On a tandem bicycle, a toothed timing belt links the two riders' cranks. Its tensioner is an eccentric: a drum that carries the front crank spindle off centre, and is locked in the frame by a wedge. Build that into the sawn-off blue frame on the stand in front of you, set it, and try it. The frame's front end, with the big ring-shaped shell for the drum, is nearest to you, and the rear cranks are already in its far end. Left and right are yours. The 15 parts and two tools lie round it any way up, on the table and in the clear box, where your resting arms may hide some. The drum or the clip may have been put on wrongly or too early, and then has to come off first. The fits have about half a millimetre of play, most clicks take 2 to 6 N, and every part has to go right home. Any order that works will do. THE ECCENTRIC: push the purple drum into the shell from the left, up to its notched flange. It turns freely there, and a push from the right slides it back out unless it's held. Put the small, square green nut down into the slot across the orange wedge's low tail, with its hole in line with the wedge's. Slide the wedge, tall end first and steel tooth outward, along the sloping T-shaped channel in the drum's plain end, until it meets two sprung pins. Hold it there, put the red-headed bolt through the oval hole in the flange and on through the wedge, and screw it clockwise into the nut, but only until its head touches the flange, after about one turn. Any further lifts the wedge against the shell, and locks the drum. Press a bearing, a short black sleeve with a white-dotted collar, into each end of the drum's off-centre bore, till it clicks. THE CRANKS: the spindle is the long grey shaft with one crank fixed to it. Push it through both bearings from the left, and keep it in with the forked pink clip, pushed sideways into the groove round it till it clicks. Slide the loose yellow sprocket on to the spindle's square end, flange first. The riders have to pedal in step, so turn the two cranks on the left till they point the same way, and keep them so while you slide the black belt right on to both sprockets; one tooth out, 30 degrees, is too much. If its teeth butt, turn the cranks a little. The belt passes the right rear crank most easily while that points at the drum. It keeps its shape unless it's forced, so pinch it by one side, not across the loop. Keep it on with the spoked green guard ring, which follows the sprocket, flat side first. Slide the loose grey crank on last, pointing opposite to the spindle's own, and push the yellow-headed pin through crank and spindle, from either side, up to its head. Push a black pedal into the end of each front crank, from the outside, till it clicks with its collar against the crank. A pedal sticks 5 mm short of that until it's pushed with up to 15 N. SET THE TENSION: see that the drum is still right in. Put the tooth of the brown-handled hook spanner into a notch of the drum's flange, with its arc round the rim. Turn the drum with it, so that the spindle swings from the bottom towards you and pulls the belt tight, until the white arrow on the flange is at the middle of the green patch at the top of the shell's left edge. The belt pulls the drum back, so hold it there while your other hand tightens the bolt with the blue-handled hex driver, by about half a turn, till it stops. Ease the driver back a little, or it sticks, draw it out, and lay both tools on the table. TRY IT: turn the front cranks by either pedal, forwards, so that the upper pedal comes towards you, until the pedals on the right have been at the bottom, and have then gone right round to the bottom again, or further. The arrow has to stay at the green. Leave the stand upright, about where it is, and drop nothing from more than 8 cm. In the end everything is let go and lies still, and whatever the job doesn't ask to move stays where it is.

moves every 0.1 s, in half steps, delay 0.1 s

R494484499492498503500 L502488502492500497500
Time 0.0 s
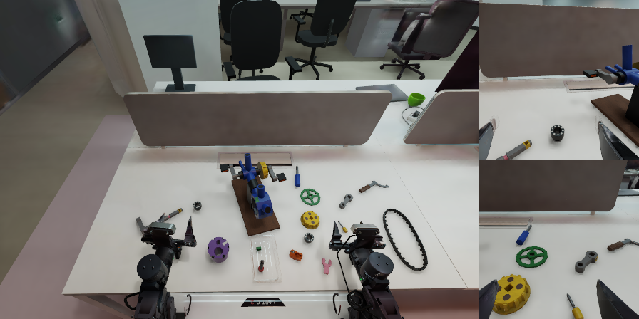C548 R592687344501514599600498499088 L447674347511498599599498489087

R488466498483496507500 L505478503481500497500
R479440495475496510500 L505462503473500494500
R475432494468496513500 L504460501465498493500
R475432494461496512500 L506460499459498494500
R476434491459496510500 L506464497457496496500
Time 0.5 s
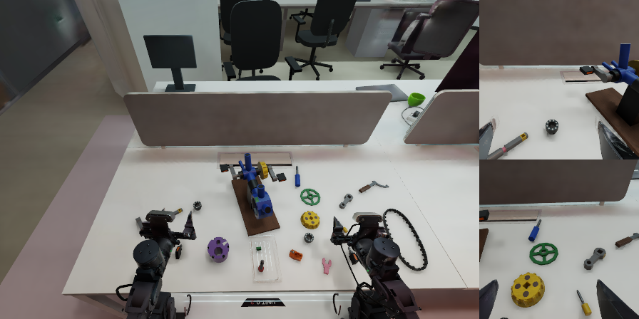C548 R588675344496531595600504503088 L449666347512516598599493489087

R473436492457496508500 L505466495455496498500
R472436490456498506500 L505468491455496498500
R472440490456500502500 L504470487456496500500
R474442490455500498500 L504470485454494503500
R474448488457500494500 L501472482454494507500
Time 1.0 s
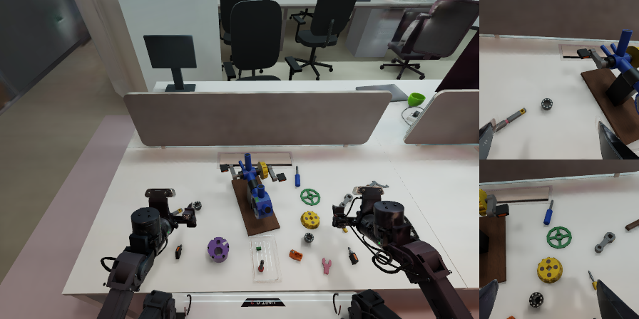C548 R581658344491560580599509504088 L451656347512548587599489493087

R476450485458500492500 L499472480455494509500
R482462485464502491500 L497476476457494508500
R486472486471502492500 L496476474459494510500
R494488487481502495500 L494486475467494509500
R501498490492502497500 L493492479475496508500
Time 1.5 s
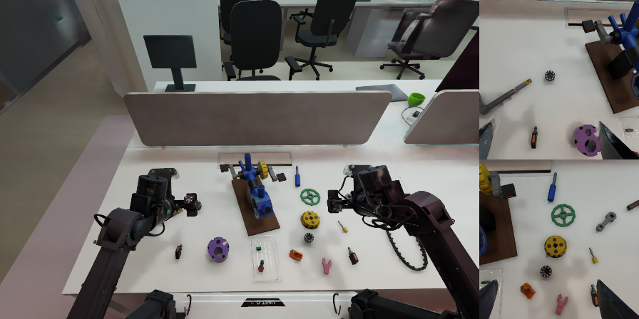C548 R575647343494579560600505503088 L452648343506573568600493498087

R505500493 L493494483479496507500
R503498495 L494496489489496506500
R504498497 L495500493495496505500
R504498497 L493500495
L493500497
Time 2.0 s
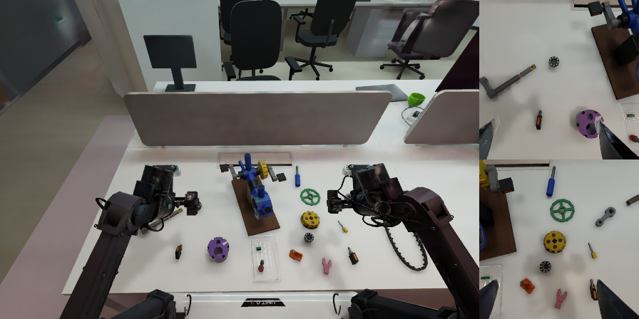C548 R575648342495581558600504502088 L452647341503580560600497500087

L496500499
L496500499
L496500499
hold
hold
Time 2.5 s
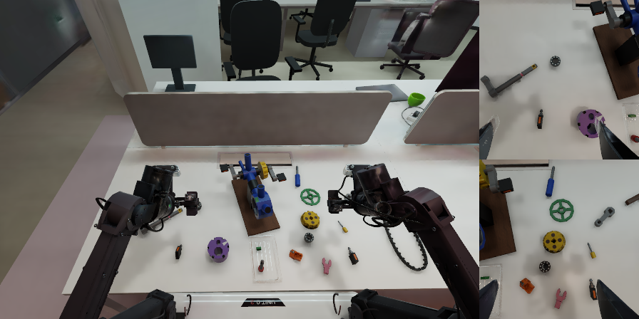C548 R575647342496581559600504502088 L452647341502580560600498501087

R495506482492496499460
R491512463484490498460
R469518454475482498460
R451524455471476498475
R435526467472476500487
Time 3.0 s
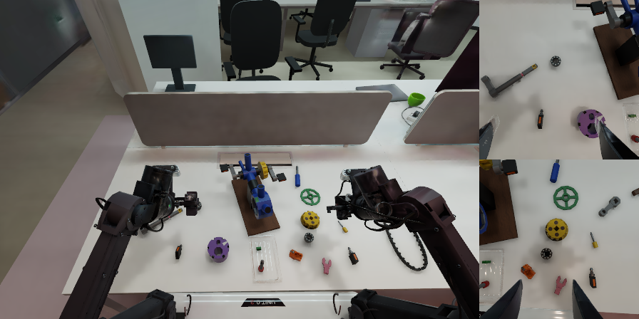C548 R572649336493586550600503509039 L452647341501580560600498501087

R426524477476478502500
R429520486480482503500
R431520488484484502500
R428522488484484502500
R424524489486484504500
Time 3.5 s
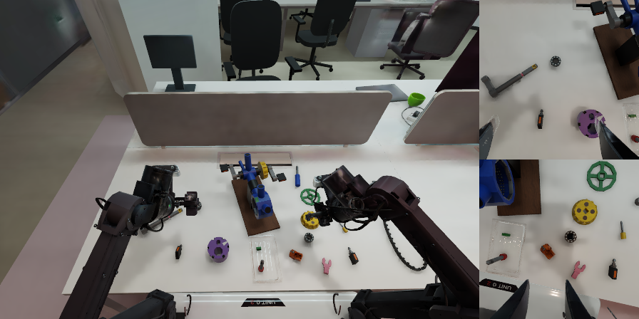C548 R556654332487593534597505524031 L452647341501580560600498501087

R423526487486486504500
R423524485488486504500
R425526485488486504500
R427528482488486502500
R428532478488486502500
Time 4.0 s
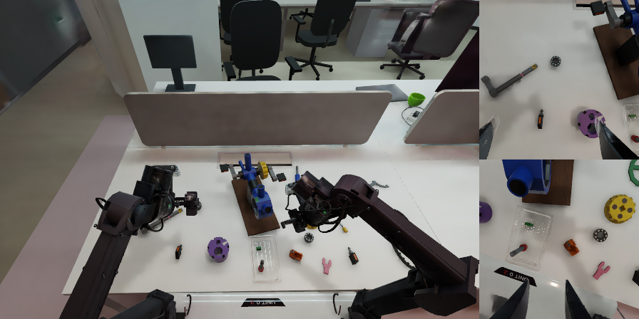C548 R539660329483596524594508534031 L452647341501580560600498501087

R430532476488488502500
R433538471488488500500
R437542469490488497500
R439544469490488497500
R447552467487488494500
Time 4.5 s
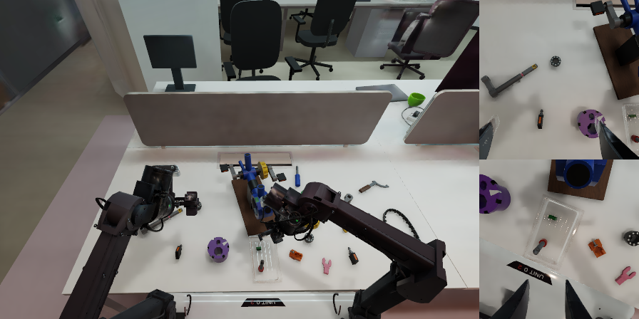C548 R524669324483597514590509543031 L452647341501580560600498501087

R453560467487490492500
R459560466489490492500
R472566472488492490500
R483574478488492488500
R491574481490494485500
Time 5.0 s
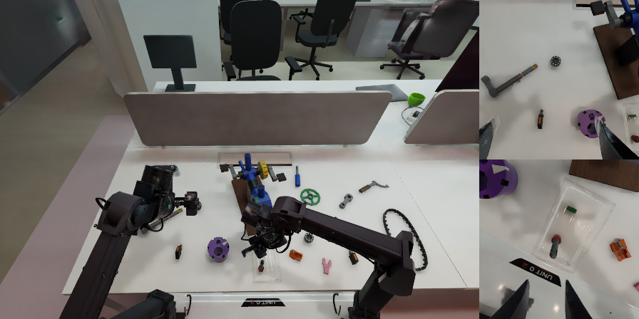C548 R516683318490599506587506548031 L452647341501580560600498501087

R498564486492494489500
R505552491493496491500
R508542497495498493500
R508534497495498495500
R503528495
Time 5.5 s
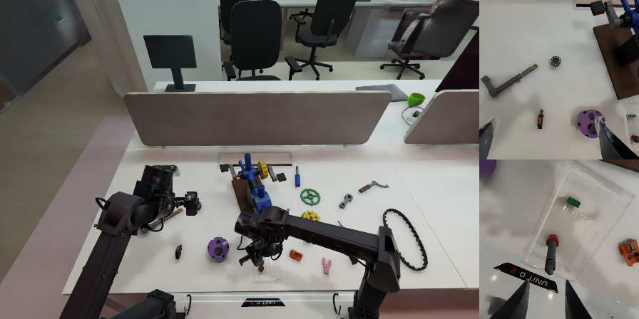C548 R516695316499600501587501549031 L452647341501580560600498501087

R501526496
R501522496
R501520496
R501520494
R501520494
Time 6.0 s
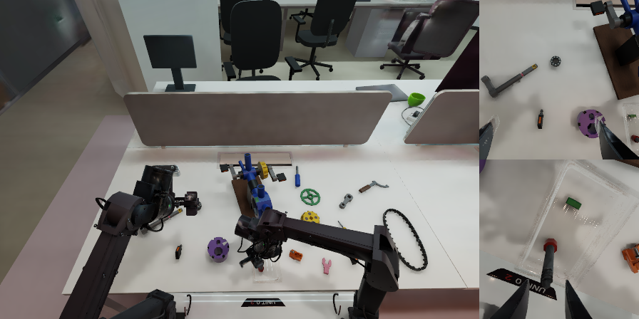C548 R517700316499600501587500549031 L452647341501580560600498501087

R501518494
R501512496
R501508496
R501504494
R503504493
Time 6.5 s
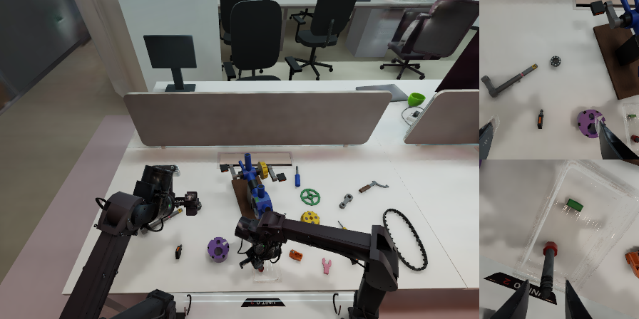C548 R517702317499600501587501550031 L452647341501580560600498501087

R503504493
R503504493
R501502496
R501502496
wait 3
R501518496
R501532496
R497534496
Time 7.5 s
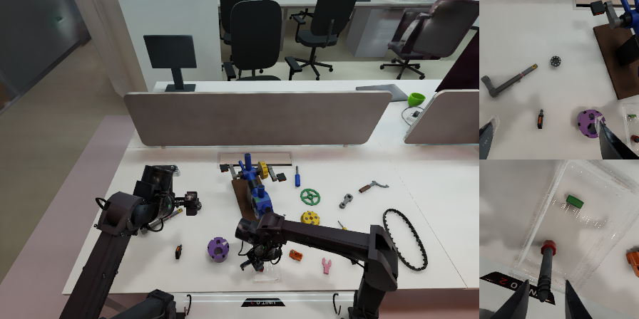C548 R518705316501600500586500550031 L452647341501580560600498501087

R492524501
R492518501
R494518503
R496518503
R496516503
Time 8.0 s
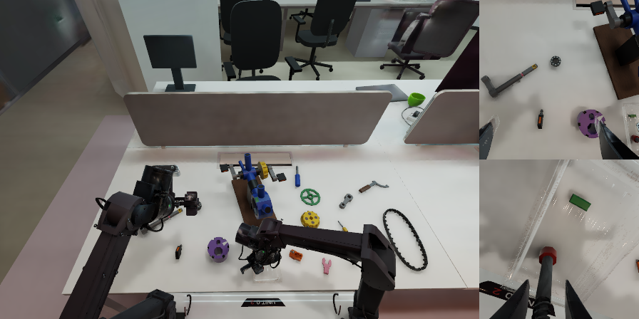C548 R518710315500600500586500551031 L452647341501580560600498501087

R496516503
R496516503
R496512503
R494506503
R496502503
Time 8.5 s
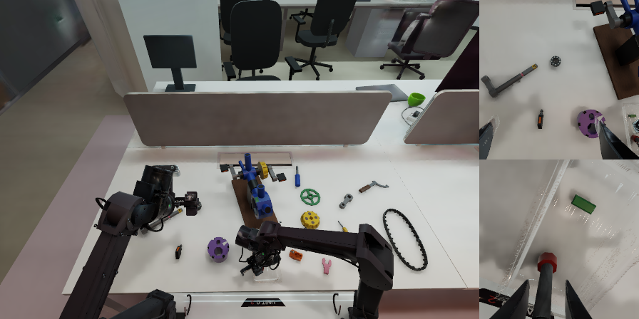C548 R517713315500600500586500551031 L452647341501580560600498501087

R496500503502500502469
R496500503502500502469
R496498503502500502483
R498498500500500502490
R498498502500500502490
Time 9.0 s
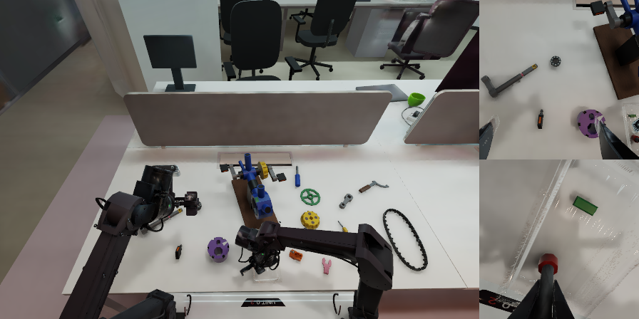C548 R517714315500600500586500551011 L452647341501580560600498501087

R498500502500500500490
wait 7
R502472498
R502444498
R504424497
R505416495
R515422490504504499490
R524430482508508501490
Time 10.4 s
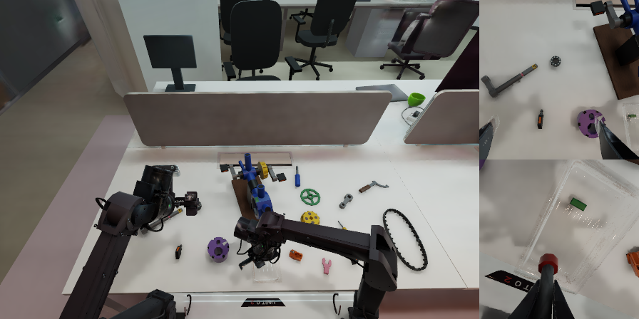C548 R516700316499600501586501551011 L452647341501580560600498501087

R550434483514518498490
R571436488518526495490
R583450500515530494490
R583466512509532495490
R578474519508532497490
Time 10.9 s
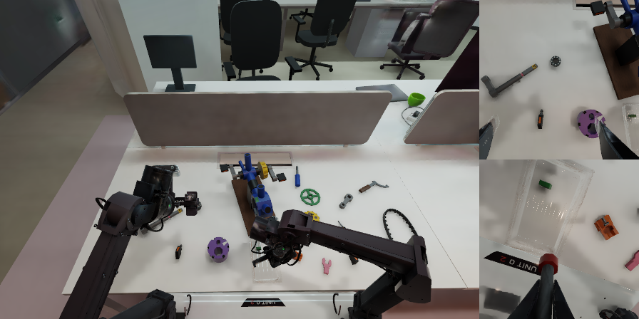C548 R528685313500600510592497538011 L452647341501580560600498501087

R573480530502532502490
R570488536497534507490
R553496531495526505490
R547506529489524510490
R548514537486526514490
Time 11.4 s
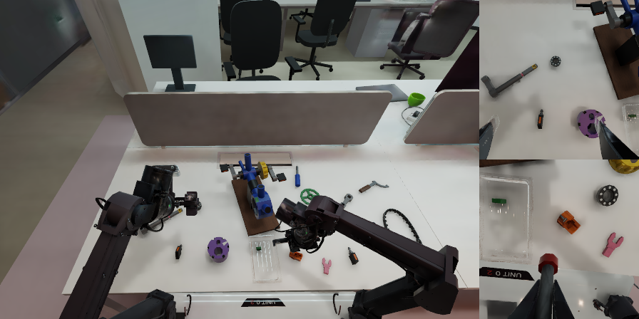C548 R543682321499600509599500513011 L452647341501580560600498501087

R537510531492520511490
R531516530494516513490
R539526533492520515490
R539526535492520513490
R541528532496518511490
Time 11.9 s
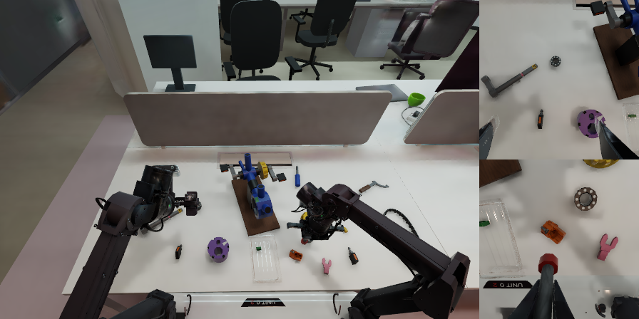C548 R554686329491600502599509493011 L452647341501580560600498501087

R545532530496516511490
R555538532497518508490
R533524521499510506490
R535522519500506502490
R547528519500506500490
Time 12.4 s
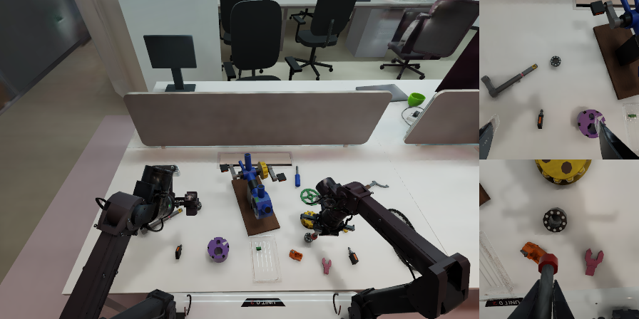C548 R565693336486599501597514479011 L452647341501580560600498501087

R564538523497510496490
R541526516499506496490
R543524516499500492490
R555528516498500488490
R565534517498500484490
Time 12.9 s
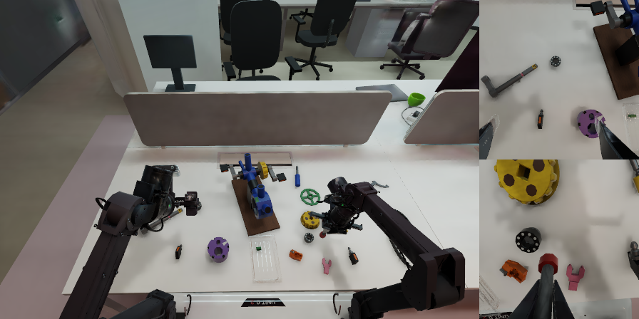C548 R577699340488599500596511474011 L452647341501580560600498501087

R552538511496496484490
R537540507494496489490
R527534502495496493490
R514530502
R506528501
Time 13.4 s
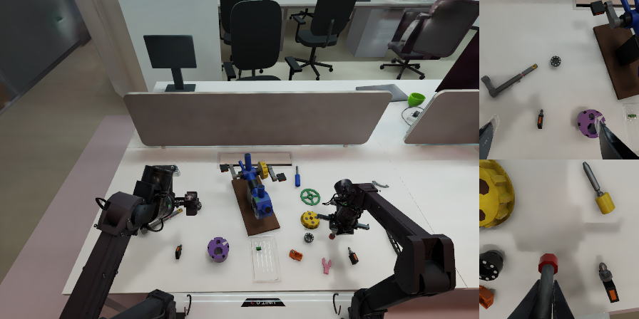C548 R586707342496600496597503474011 L452647341501580560600498501087

R502526500
R502518500
R502516500
R502516500
R502518498
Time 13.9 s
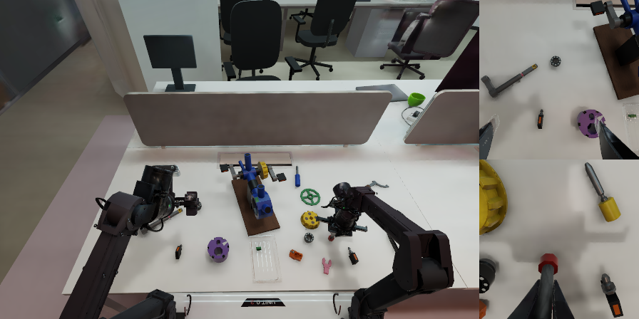C548 R587711342497600496597502475011 L452647341501580560600498501087

R502518498
R502516498
R502510500
R502506500
R502504498
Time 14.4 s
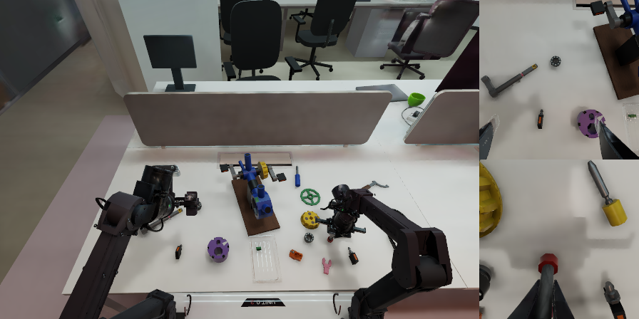C548 R587714342497600496597502475011 L452647341501580560600498501087

R502502498
R502502498
R502502498
R502502498
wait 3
R500502500500500500520 L506502501499510504460
R500502500500500500520 L513506504497518508460
R500480500500500500516 L521510505496528515460
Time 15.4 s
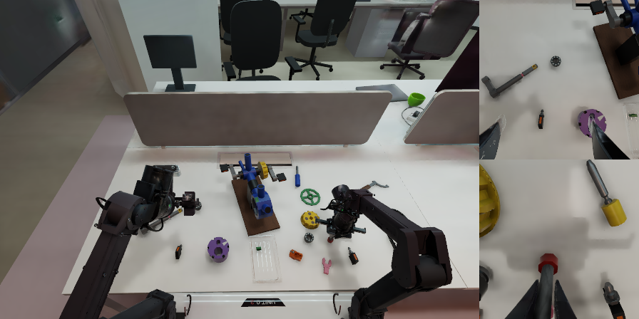C548 R587714342497600496597502475021 L452647341501581559600499498065

R500460502 L527512506494534517470
R500440502 L529514508495536519483
R502434500 L529514508495538521493
R501434496 L529514506495540521500
R501434496 L529512506497540523500
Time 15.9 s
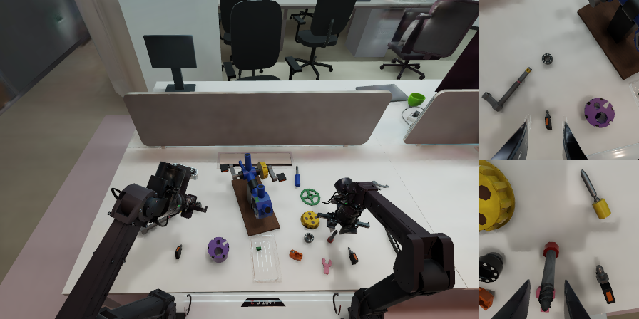C548 R587704343497600497597502475029 L458651342505584554595512472027

R501458496 L529512506497540523500
R501482494 L529512506497538521500
R501496494 L527514506497538521500
R500496498 L529514504497540521500
R500496498 L529514504499540520500
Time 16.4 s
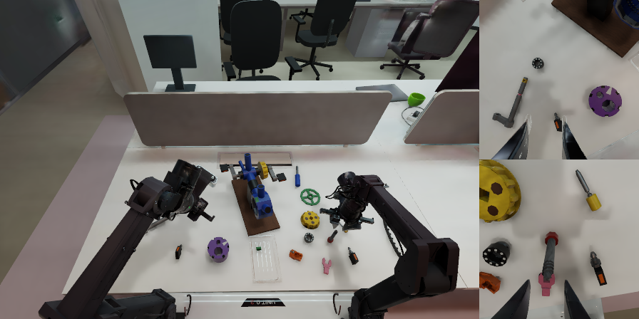C548 R587698343497600496597502475029 L465654343508587549579525444027

R500496498 L531514504499540520500
L531516502499540520500
L531518502499540520500
L531516502499540518500
L530518500499540518500
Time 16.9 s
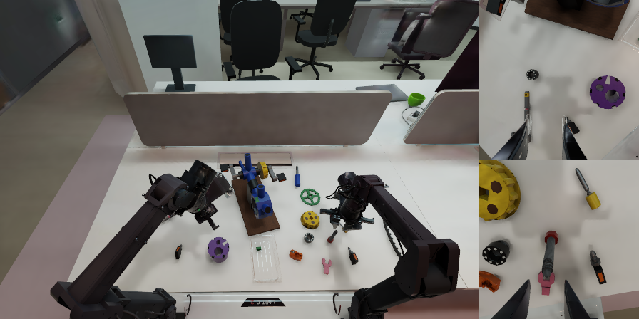C548 R587698342497600496597502475029 L473658343509589545553534423027

L530518498499540518500
L532518497499540520500
L532520497499542520500
L532520497499542518500
L530518496499542518500
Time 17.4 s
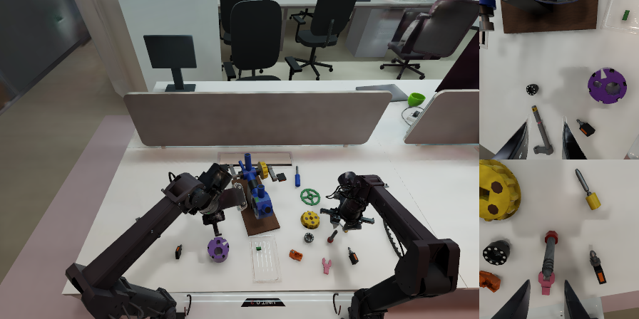C548 R587698343497600496597502475029 L480663342509591540521538410027

L532520495499540518500
L531520493499540518500
L531518493500542516500
L531520491500542516500
L533522491498542516500
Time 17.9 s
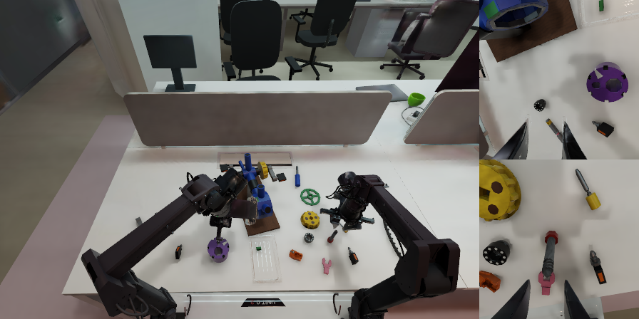C548 R587698343497600496597502475029 L488667341509593536487537408027

L531526489499542518500
L531524489499542518500
L530524487498542516500
L530526487498542516500
L530526485498542516500
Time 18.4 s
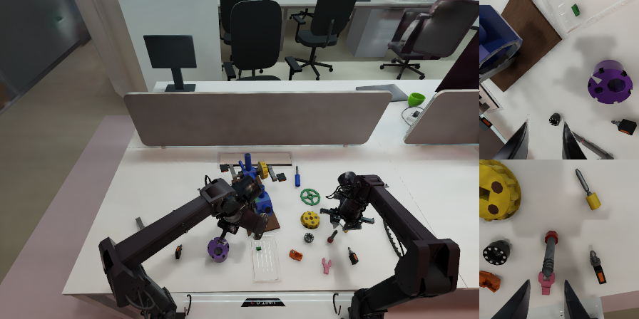C548 R587697343497600496597502475029 L495673339508594532453532418027

L530528485498542516500
L528530484498542516500
L528530484498542516500
L528532482498542516500
L528534482498542516500
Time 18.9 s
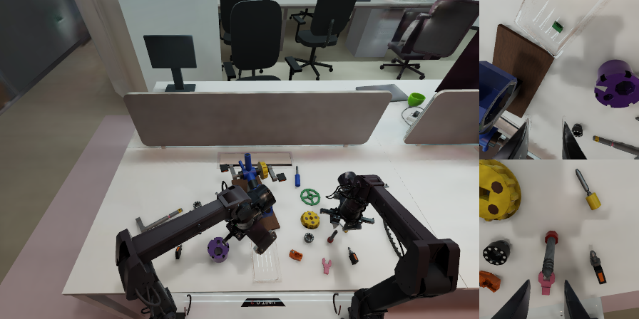C548 R587697343497600496597502475029 L503679335507595529426525437027

L528536482498542516500
L528536482498542516500
L525538480498544516500
L525540480498544516500
L525546480498544516500
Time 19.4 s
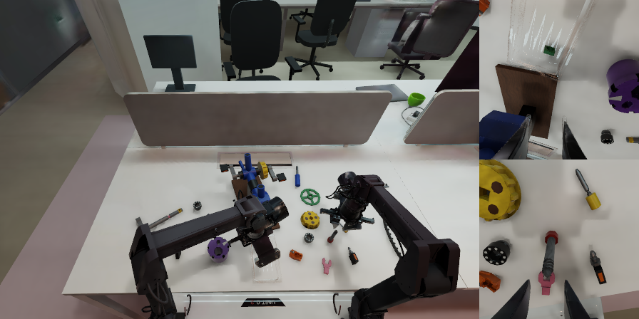C548 R587697343497600496597502475029 L510687331505596526408514465027

L525552480500542516500
L518556487500536514500
L513552492500528512500
L510546497499522508500
L508532497499516506500
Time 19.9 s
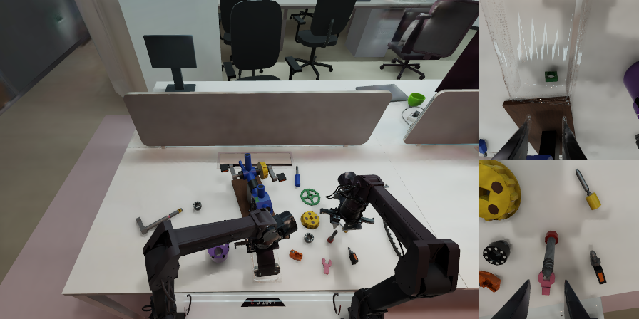C548 R587697343497600496597502475029 L515699329502597525401504491027

L502526500499510504500
L498524500
L496524501
L496520501
L494518501
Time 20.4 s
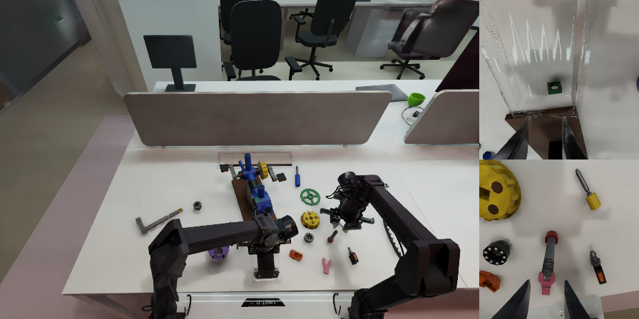C548 R587697343497600496597502475029 L517705329502597525400503497027

L494518501
L494518501
L496516501
L494510499
L493506497
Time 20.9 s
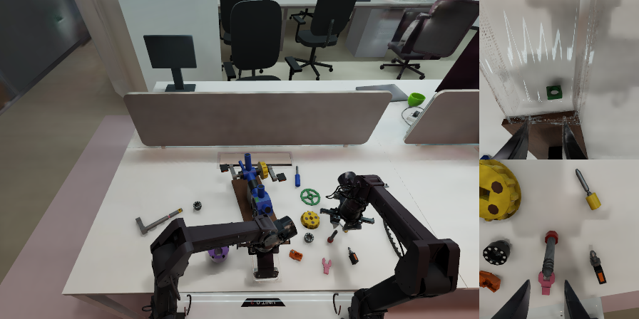C548 R587697343497600496597502475029 L517708330502597526400503497027

L493504495
L493502495
L493502495
L495502497
L495502497
hold
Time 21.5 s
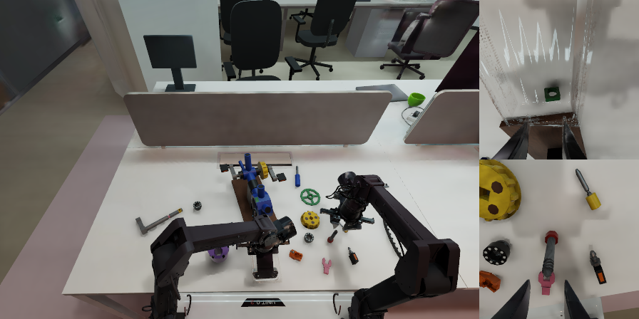C548 R587697343497600496597502475029 L516709330501597525400502497027

hold
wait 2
L499508504501502490500
L497520507501502482500
L502528512502504473500
L508526513504504469500
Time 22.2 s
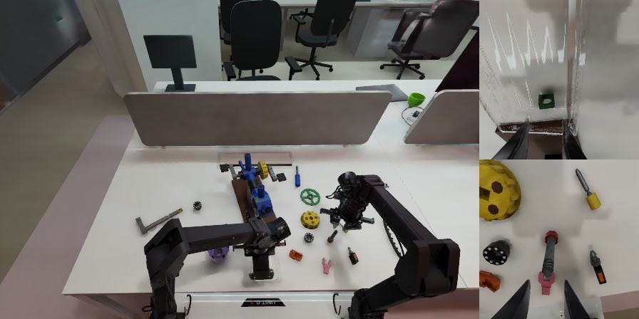C548 R587697343497600496597502475029 L514712330507597524400507498027

L512516510502504473500
L514512510504504483500
L514512510503502492500
L511514506
L511516506
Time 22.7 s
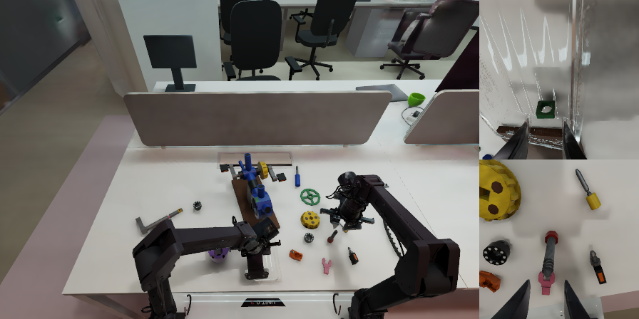C548 R587697343497600496597502475029 L515716332519595525402520500027

L507518505
L507518505
L507512503
L506506501
L504502501
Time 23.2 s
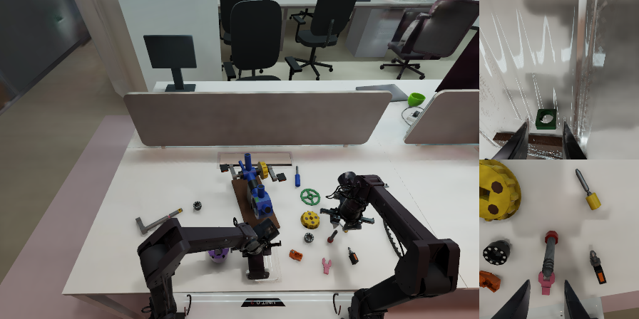C548 R587697343497600496597502475029 L516719332520595525402520500027

L504502501500500498473
L504502501500500498473
L502502502500500498482
L500502500500500500482
L500502500500500500482
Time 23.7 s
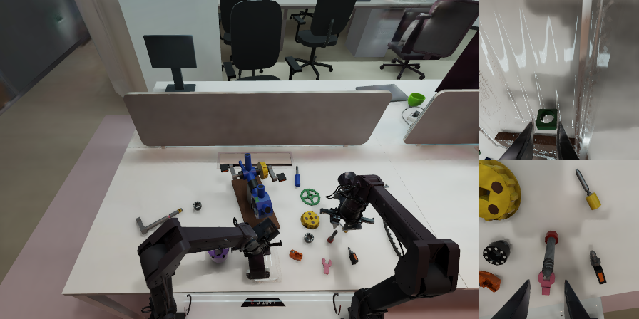C548 R587697343497600496597502475029 L516719333521594526402521500018

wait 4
R504472499504498501500 L500476500
R506446499507498503500 L498452498
R513432494519494507500 L500426500
R518436487528490512500 L502412502
R518446487532488511500 L504412501498494498490
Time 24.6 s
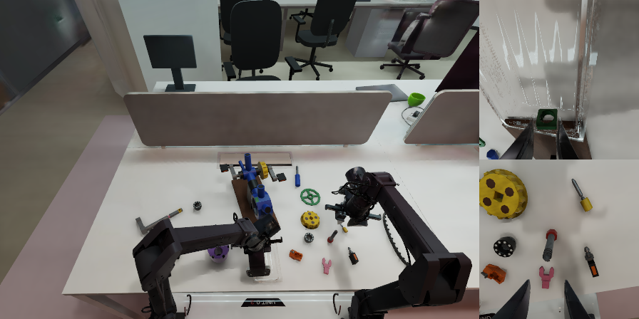C548 R589687343495600506597506477029 L516711333520595525402521500018

R514460488532486509500 L508416499494490499490
R507480495523488507500 L508440497493490497490
R508480499527486504500 L515456494487482496490
R512478498535484503500 L525460494481472497490
R514472496540484500500 L536462499479464493490
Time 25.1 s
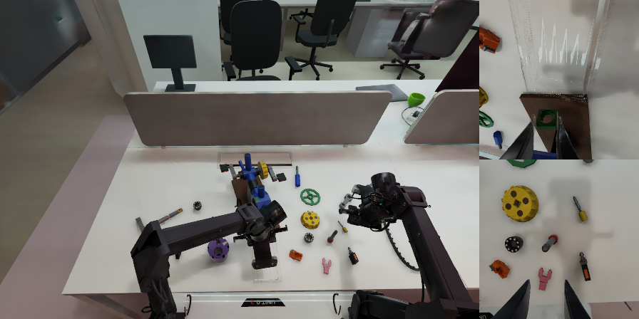C548 R593679340489595528598515487029 L519697333520596522403522490018

R512474498542482496500 L536472495477462493490
R510476501541482492500 L533484493477462495490
R510476501541482490500 L533488493477462497490
R510478503540484486500 L535494493477462497490
R510480503538484484500 L535498493477462497490
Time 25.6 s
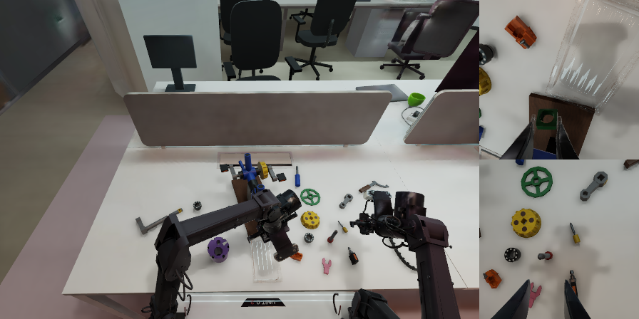C548 R596673337490583555599511502029 L528693333518598511411521460018

R509482505532486485500 L537504491477462497490
R505486505528488486500 L537508491478462499490
R501492508517490491500 L539514488478462499490
R501494508508494497500 L539518488478462501490
R499496510 L542528486478462501490
